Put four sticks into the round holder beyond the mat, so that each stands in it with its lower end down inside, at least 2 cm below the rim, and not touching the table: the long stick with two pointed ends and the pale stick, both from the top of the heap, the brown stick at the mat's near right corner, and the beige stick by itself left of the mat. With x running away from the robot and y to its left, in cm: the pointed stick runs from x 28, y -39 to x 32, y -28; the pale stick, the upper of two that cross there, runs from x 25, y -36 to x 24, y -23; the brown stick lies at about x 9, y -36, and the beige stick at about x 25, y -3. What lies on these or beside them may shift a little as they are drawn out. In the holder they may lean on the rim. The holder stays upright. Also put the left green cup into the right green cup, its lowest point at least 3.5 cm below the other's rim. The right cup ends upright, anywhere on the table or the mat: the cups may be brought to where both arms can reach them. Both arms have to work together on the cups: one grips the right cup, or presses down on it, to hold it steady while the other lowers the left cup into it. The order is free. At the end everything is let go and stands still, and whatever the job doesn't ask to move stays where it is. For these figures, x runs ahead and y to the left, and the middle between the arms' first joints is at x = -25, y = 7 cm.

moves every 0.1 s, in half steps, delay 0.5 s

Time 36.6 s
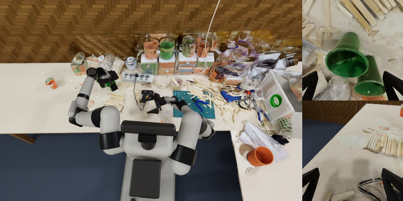C562 R489781390405517473473499596090e571733332 L423776436495598520417506445089e406715344

L502512506
L507522510
L507530512
L507534512
L505536510
L503528508
L502520506
L502506504500500498495
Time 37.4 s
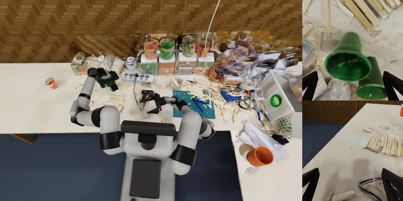C562 R489781390405518473472499596090e572733332 L423779438494598520417506445089e408716345

L502500502500500498495
L500496502502500500492
L500498502502500500492
L498500500500498500492
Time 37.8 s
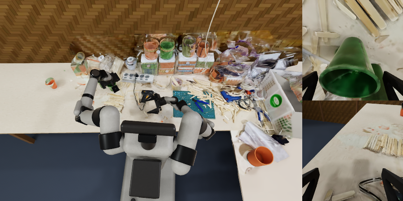C562 R489781390405518473472499596090e572733332 L424786439494598520417506445089e412718347

L496502498500498500492
L498500498500500500492
L498500498500500500492
L500500500500498500492
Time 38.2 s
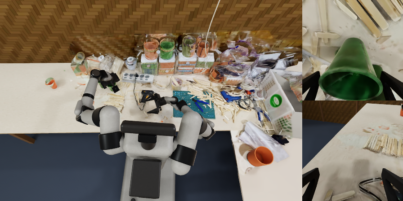C562 R489781390405518473472499596090e572733332 L424786439495598520417507445080e412718348

L500500500500500500495
L500500500500500500495
L500502500500500500506
L498502498
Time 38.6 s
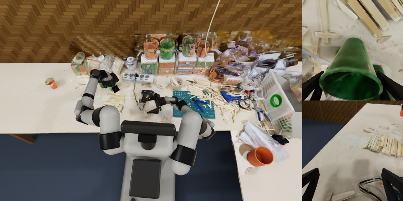C562 R489781390405518473472499596090e572733332 L424786439495598520417507445070e412718348

hold
hold
hold
hold
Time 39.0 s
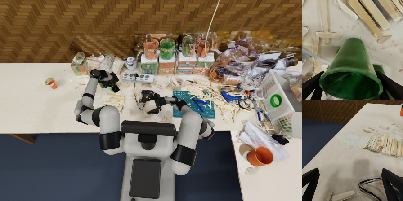C562 R489781390405517473472499596090e572733332 L424786439495598520416507445069e412718347

L504484496
L506468494
L510440477500504502500
L515424463498506502500
L533436435498508502500
L540458415500508504500
L554492392498512502500
L555514383496512502500
L559516383496510502500
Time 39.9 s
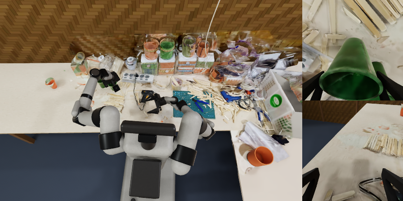C562 R489781390405518473472499596090e572733332 L428778436497598520415508448070e408716344

L564512385496510502500e466462454
L564514387498512502500e471460464
L564516389498512502500
L557538401498512502500
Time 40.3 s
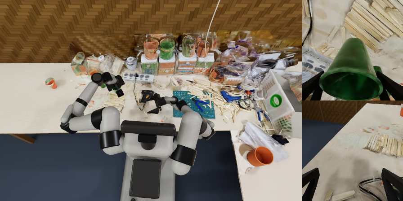C562 R489781390405518473472499596090e572733332 L440770420498598522411509455070e398712333

L548552416498512502500
L525544460506508504500
L514538495510504501500
L508534501e508514505
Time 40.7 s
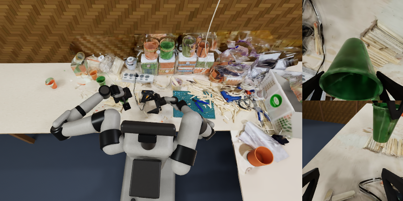C562 R489781390405517473472499596090e572733332 L454771398499598521408508462070e392707324

L508526493e507500512
L501500512502500500520
L497498514502500500520
L500498506502500500514
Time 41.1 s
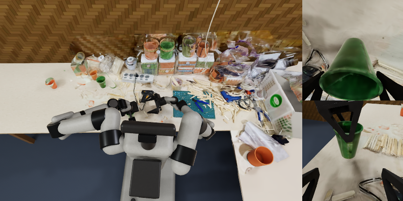C562 R489781390405517473472499596090e572733332 L463781382500598520405506469070e392701324

L501498508
L502498506
L500498504
hold
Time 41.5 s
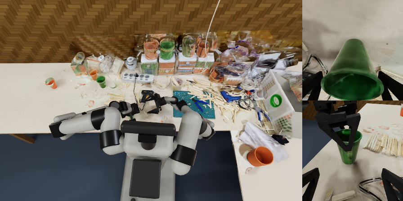C562 R489781390405517473472499596090e572733332 L463786380500598519405506469081e393703325

hold
hold
hold
hold
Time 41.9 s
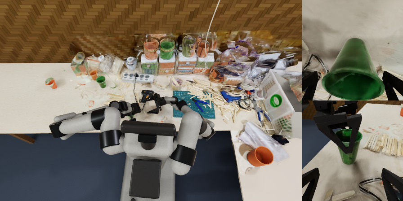C562 R489781390405517473472499596090e572733332 L464786381500598520405507469089e393703325

L498484502
L498468502
L479446520500496500500
L465430537502492502500
R496502498 L433438573508484503500e497416512
R492504499 L420456588508480501500e501430512
R483508493 L399478600506478504500
R475510490 L402484604506480502500
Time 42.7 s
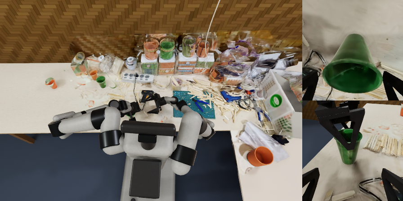C562 R489781390405517473472499596090e572733332 L463783381501598519405507469089e392699325

R467512486 L409490601506480500500
R467514486 L415494599506480498500
R467512488 L419494598506480498500
R467512488 L417494601506478498500
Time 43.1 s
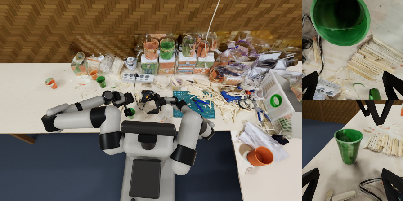C562 R488781389405518473472499596090e571734332 L451773395498597523409508458089e392687328

R467514488 L421496598506480496500
R467514488 L423500594504482496500
R467514488 L434510583504488498500
R467512490 L449518574504492498500
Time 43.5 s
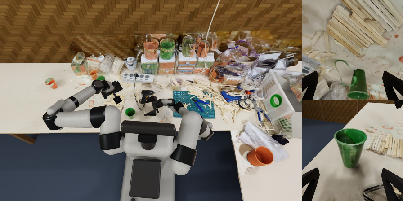C562 R483784386406518472472499596090e569735331 L429772415492596526417508445089e393688331

R475510494 L476522550
R482506495 L492520533
R492504499 L505508518
R496502500 L509496513
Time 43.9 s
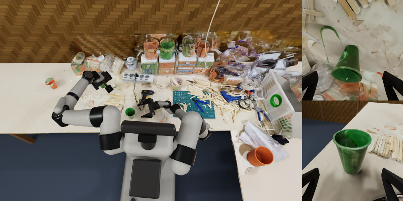C562 R477786384406518472472498596090e567737331 L411772434489596527425510434089e397697338

L502492506
L500494504
L502496504
L502494504
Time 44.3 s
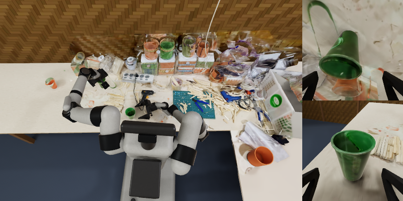C562 R473787382405517472472498596090e564739331 L404777442489595527427511432089e403703345

L502496504
hold
hold
hold
hold
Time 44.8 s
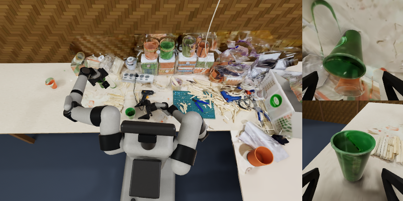C562 R473788382405517473472498596090e564739331 L404777443489595528427511433089e404703346

R492502499 L500506504502500502500
R484504497 L501512508
R469504494 L503524514506500502500
R463506493 L503534518508500501500
